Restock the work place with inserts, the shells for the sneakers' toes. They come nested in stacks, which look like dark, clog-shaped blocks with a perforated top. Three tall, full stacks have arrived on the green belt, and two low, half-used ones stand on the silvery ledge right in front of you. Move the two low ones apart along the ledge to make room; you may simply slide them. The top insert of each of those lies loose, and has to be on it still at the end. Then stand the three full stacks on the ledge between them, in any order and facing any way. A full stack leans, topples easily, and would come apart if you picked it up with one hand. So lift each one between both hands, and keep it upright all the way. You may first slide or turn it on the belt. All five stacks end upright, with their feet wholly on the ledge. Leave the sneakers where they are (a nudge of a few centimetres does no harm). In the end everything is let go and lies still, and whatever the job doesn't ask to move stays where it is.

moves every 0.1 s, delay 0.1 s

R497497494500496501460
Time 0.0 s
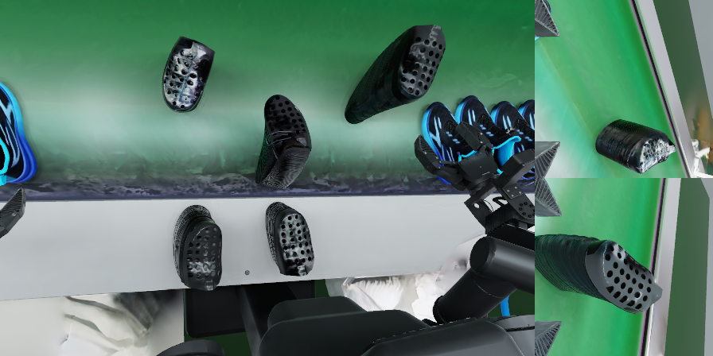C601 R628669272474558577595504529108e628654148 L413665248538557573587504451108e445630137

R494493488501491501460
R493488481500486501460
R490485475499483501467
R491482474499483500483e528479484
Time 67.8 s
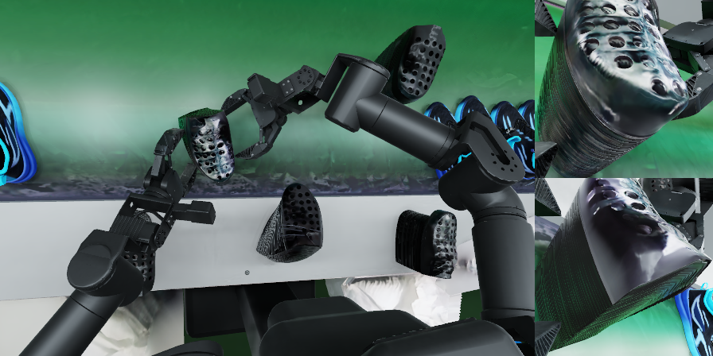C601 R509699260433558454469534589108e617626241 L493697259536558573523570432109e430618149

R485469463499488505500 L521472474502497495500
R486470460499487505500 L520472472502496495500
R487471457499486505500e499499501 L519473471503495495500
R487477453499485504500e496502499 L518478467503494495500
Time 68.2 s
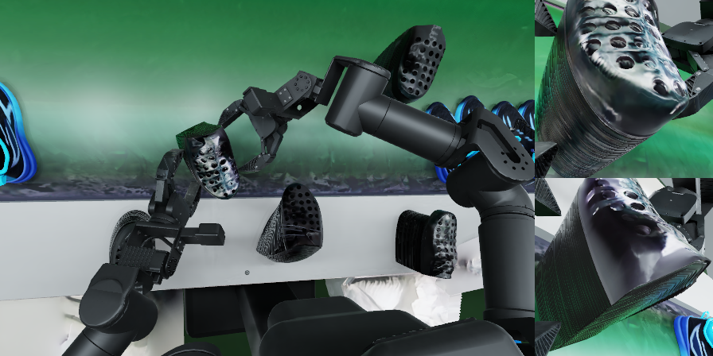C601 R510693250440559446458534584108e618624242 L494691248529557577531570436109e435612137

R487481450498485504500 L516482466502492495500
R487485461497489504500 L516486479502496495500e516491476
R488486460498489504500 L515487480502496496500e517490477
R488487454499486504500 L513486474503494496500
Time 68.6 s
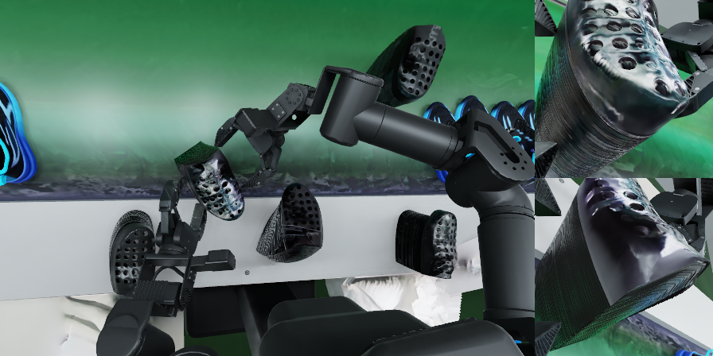C601 R510692241446559440449534579108e617624242 L494690237522557579538570440109e440607127

R488488459498488504500 L514488480502495495500
R489488459498488504500 L512489481503495496500
R489487453498486504500 L511487476504493496500
R490489459497489503500 L512489483503496496500
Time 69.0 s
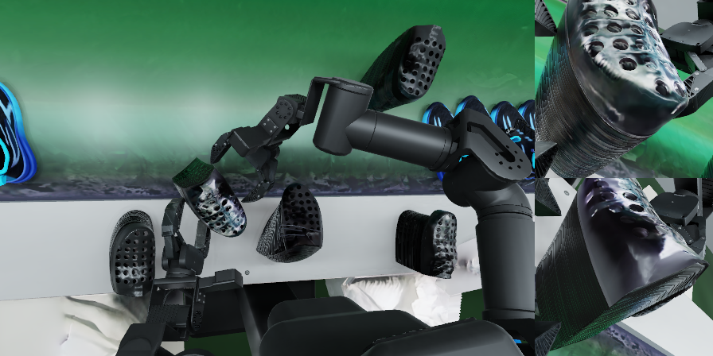C601 R509691230455560434439533572108e615624243 L494690224512556582546570446109e447600119

R491489458497489503500e489508497 L511489484503496496500e517486485
R490488452498486503500e486509496 L509488478504493497500e522482482
R489489445497485503500 L507490471504491497500
R490490445497485503500 L507491471504492496500
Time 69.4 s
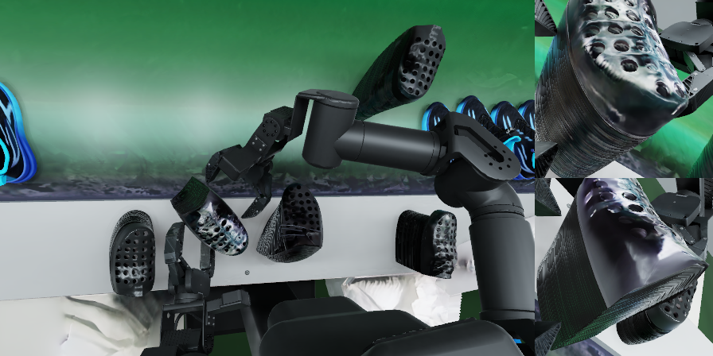C601 R508691220463561429431533564108e611626242 L494690212503555583552570452109e454593113

R493491458496489503500 L508491486503496497500
R493492461496490502500 L507493490503496497500
R492493458497489502500 L505493486504495498500
R493494459497489502500 L505495486504495498500
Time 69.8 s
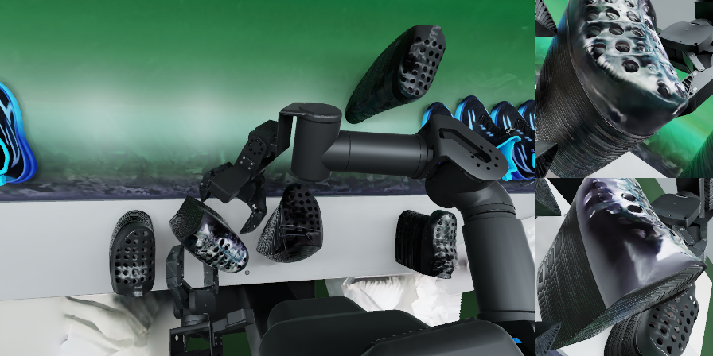C601 R506692211471561426425533557108e607627242 L494690202496555583557570457109e458589111

R495494465497491502500e490511493 L506495492504497497500
R496497474497494503500e494512492 L506498500503499498500
R496499480496497503500 L504502505503500498500e507507496
R497500487497497502500 L504502507503500499500
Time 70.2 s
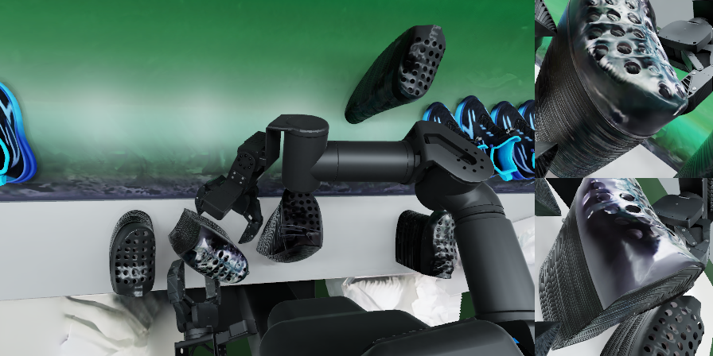C601 R506695206475561425422533553108e604629240 L494693197494555583559569458109e461588109

R498501490498498502500 L503502506
R499502493 L502502503501500499500
R501503497499499500500 L501503501
R504503501 L499503497500500499500
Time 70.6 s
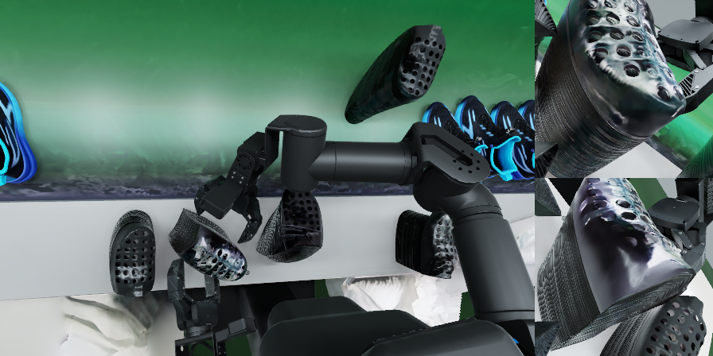C601 R506696206475561425422533553108e604630240 L494695197494555583559570459109e462589109

R505502505e503505497 L496503493
R508496512e506501499 L492495487
R508488516500501499500 L488488482499501500500
R509477518 L488479482
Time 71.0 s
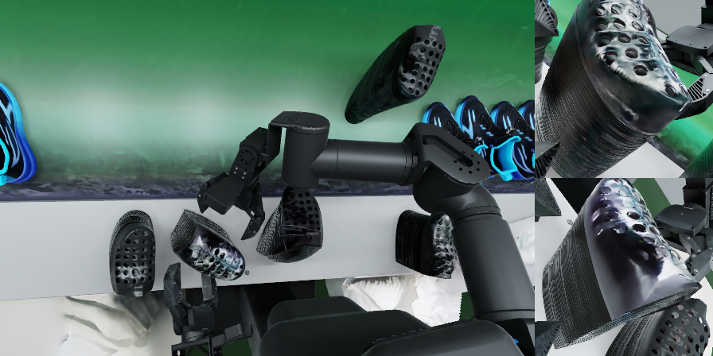C601 R509695209477560424421534551108e606629240 L490693192494555583559569459109e460585110

R508469516500500498500 L489471484499502499500
R504480511 L495481490
R500493505 L499495496
hold
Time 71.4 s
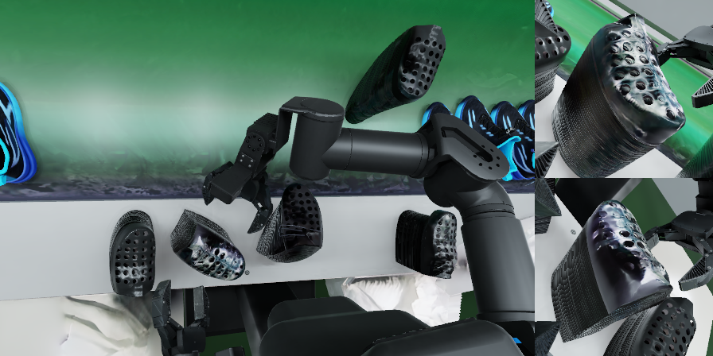C601 R510687213477561424422536552108e607625243 L488686188496556583559569457109e456575113

hold
hold
R501493507500502499482 L507488500502502498500
R501485515499504497482 L514478499503505495500
R507475527499506496485 L524465498504509491500
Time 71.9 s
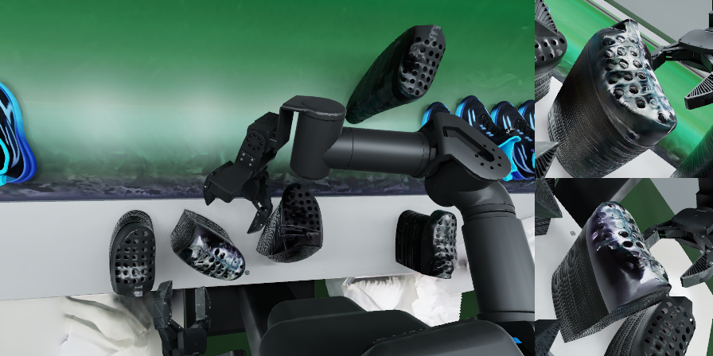C601 R511684215477560424424538553097e609624243 L491682188500553585560568457109e453572116

R512470533499509496493 L530457499505512489500
R518473532500509497500 L529462502505511490500
R521479526500507497500 L524470506504510492500
R522482523499507497500 L523472509504509493500
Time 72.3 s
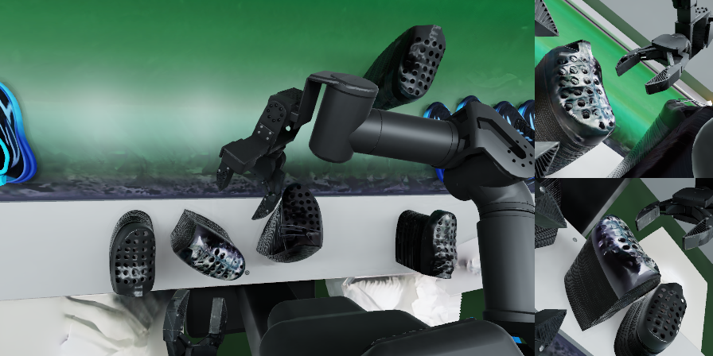C601 R517674227472560425433543560090e615618246 L502666190521546587562563452109e446565124

R514488515500505499500 L514483506503505496500e496493507
R517491514500505499500 L513487511503505496500
R525490514499506499500 L517485518505508495500
R531489520499508498500e531498493 L521480524506509494500
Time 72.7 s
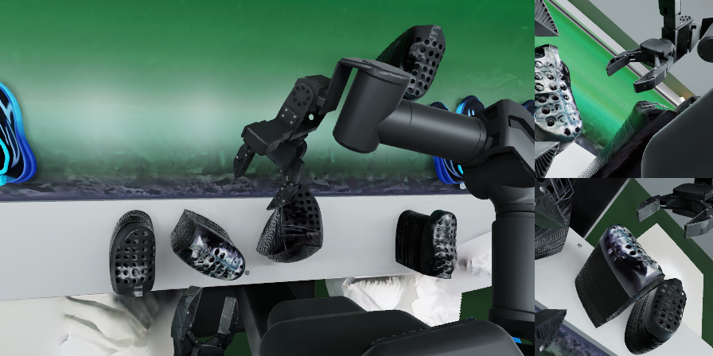C601 R525669233467560427439545565090e623615245 L509659195532539587561561450109e443564127

R519493513500505499500e519501494 L513488515504505496500
R517496508500505500500 L512492518504505497500e499508498
R524497508500506499500 L515494526504507497500e497515496
R531497513500508498500 L515490534506507497500
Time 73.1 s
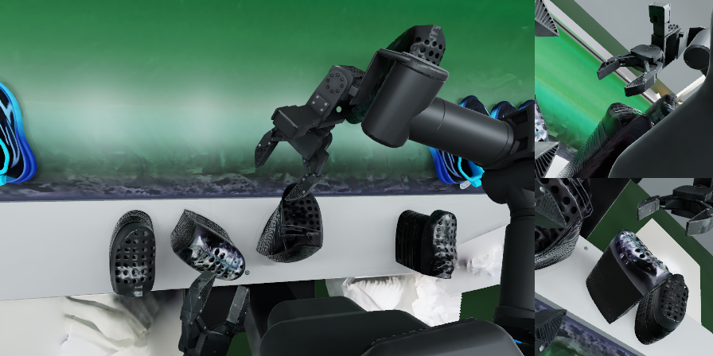C601 R535667238462561430446547570090e632614243 L515655203542533585560560447109e440568129

R519498508500505499500 L510492523505504498500
R519500506500504499500 L509495523504504499500
R524501506500505499500 L511499529503506498500
R529501509500507499500 L513496536506507498500
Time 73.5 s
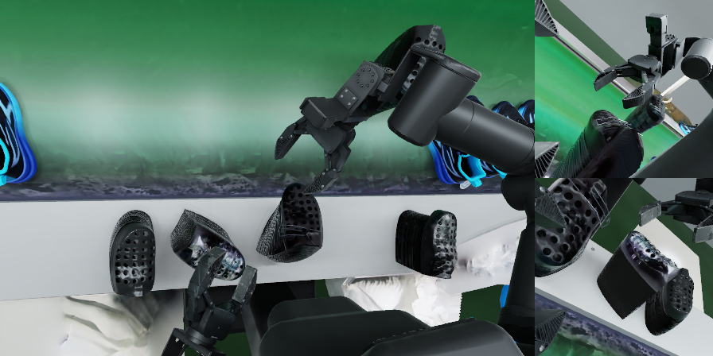C601 R544666241458561433452548573090e641612239 L520654214549527583558561446109e437576129

R518501505500505500500 L509496524505504499500e499524496
R518502503500505500500e517504487 L509497524504504500500e501524496
R524503503500506500500 L509500530503505500500
R530505505500507499500 L511498536505506500500
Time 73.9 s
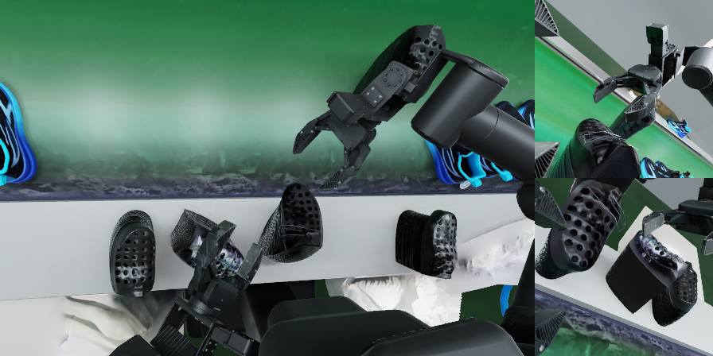C601 R553667243453561436458548577090e649612234 L524654225555523580554563444109e434587132

R519504503500504499500 L508497524504504500500
R519504501500504499500 L509498523503505501500
R525506501500506499500 L510502529502506501500e494532517
R531508503501508499500 L512500536504507501500e494537523
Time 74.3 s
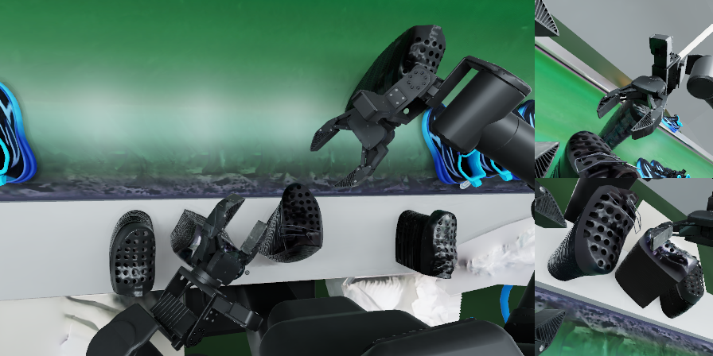C601 R562669244450562440465548580090e656611228 L528654235562521576549565442109e430599139

R519505502501505500500 L507499525503504501500
R520505501500505499500 L508499524502505502500
R526508501500507499500 L511503529501506503500
R533510502501508499500 L512502535503507504500
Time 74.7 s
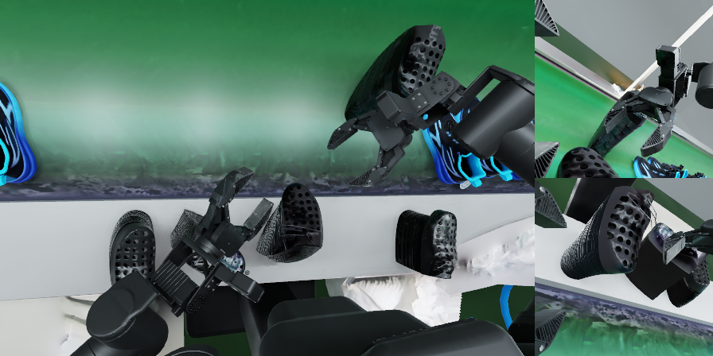C601 R572672246445564445472548583090e663609221 L531655247567521572543568440109e428610148

R521507500501505499500 L509501523502505502500
R521507501501506499500e511500482 L509502523502505502500e502521520
R527509501501507499500e513499477 L513506528500506504500e506529524
R534512501500508498500 L514504536501506504500
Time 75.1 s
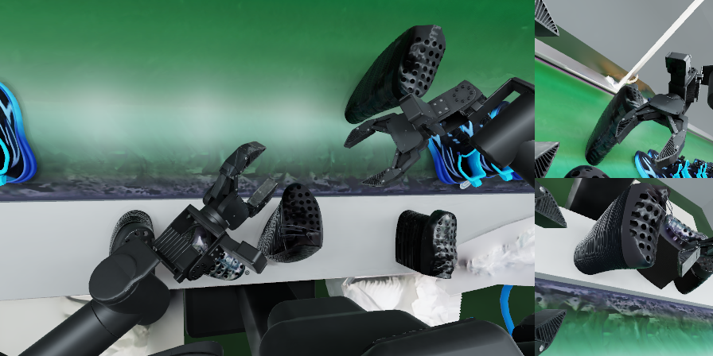C601 R582675246442565452481547586090e669608213 L536657256572524565534570437109e427619159

R521508501500505499500 L510499524502504502500
R521508503501506499500 L511502523502504502500
R525509504502507499500 L517508526501506504500
R532512504501509498500 L519507533501506504500
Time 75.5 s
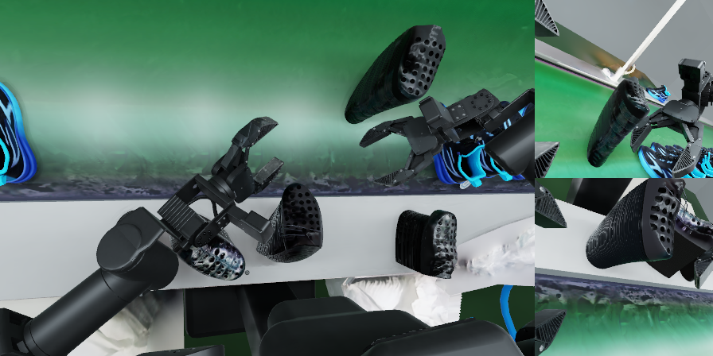C601 R592678247439567458489546588090e674605206 L541660266576527559525572435109e431630168

R521507502500506498500 L512502522501504502500
R520507503501505498500 L513504521501504503500
R523508506502506499500 L520510523501506504500
R529511507501508498500 L523510528501506504500
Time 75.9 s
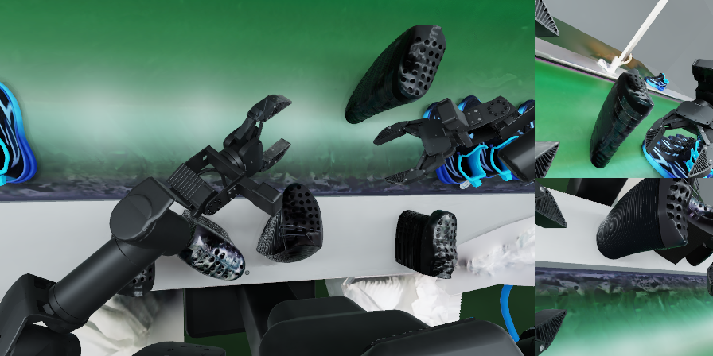C601 R601681249436569465497544590090e676602201 L548663276578531554517573434109e438639178

R519508504500505499500 L515506519501504503500
R518507505501505499500 L516505518501503502500
R521508508502506498500 L521511520500505504500
R527511510501507498500 L525513524501506504500
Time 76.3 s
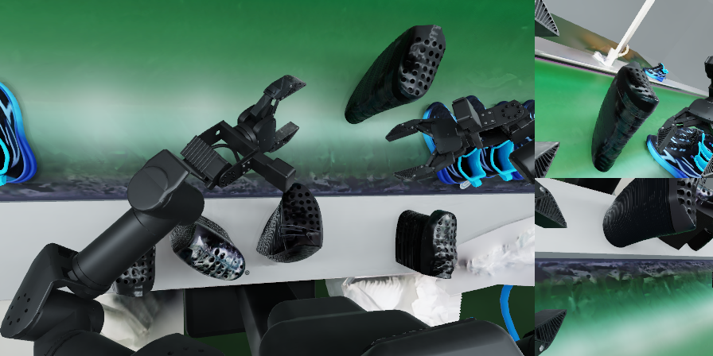C601 R609684253435571472506542591090e678601197 L555667284580535549508574433109e445645188

R517507506500505499500 L517507517501504503500e519510519
R516508507501505498500 L517509515501503503500
R518508512502506498500 L522512519501504504500
R523510514502507498500 L526515522500506505500
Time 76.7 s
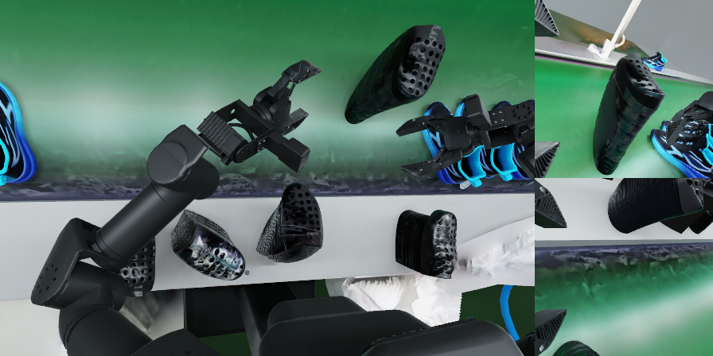C601 R616687257435572478514540591090e678600196 L562672291581539545500575434109e453649197

R516507509501504499500 L518508515501504503500
R514507511501504499500 L517509514501503503500
R516508517502505499500 L523515516501504504500
R519509520502506498500 L528516519501505504500
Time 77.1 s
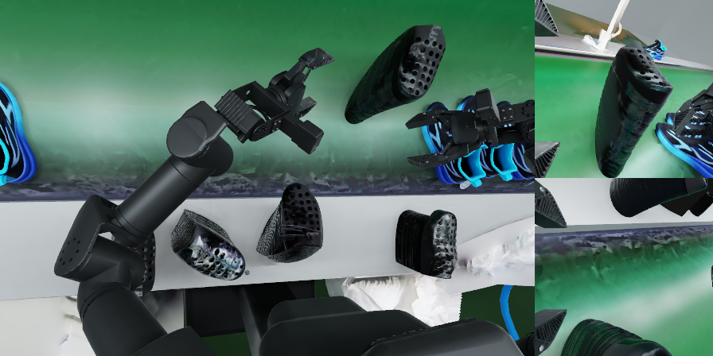C601 R622689262434574484519538591090e678600196 L569676297581542541494575435109e460650206

R512506513501504499500 L518511512501504503500
R510506516502504499500 L518512512501503504500
R513508522503505499500 L523517514501503505500
R516509526503506498500 L529518515501505504500
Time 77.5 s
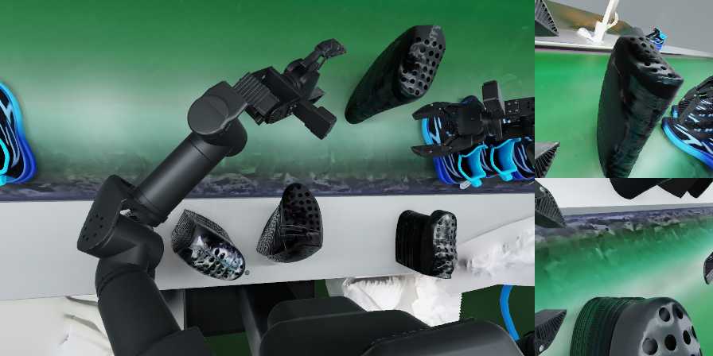C601 R628693270435575491527535590090e677603198 L579683304580547537485576436109e470649215

R510505517502504498500 L518512510501503503500
R508504519502504499500e496511504 L517512510501502503500
R512506525503505499500e494515507 L524517511502502504500
R512509524503506499500 L527518510502502504500
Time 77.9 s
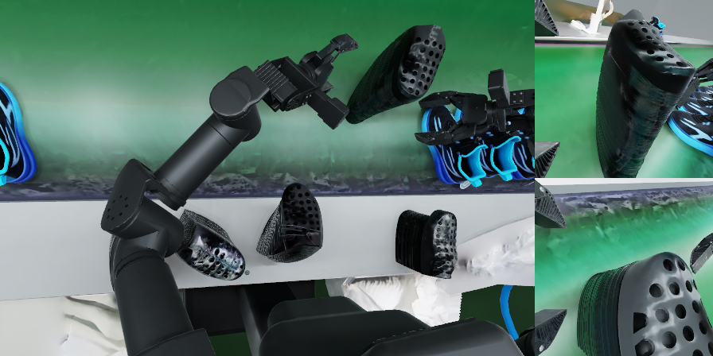C601 R632695278436577497533531589090e675606201 L586688308579550535480576438109e478648222

R508507517502504499500 L520513506501502503500
R506505515501503499500 L515512505501501502500
R506504515501503499500 L514510504502500502500
R505502513502503500500 L514510502
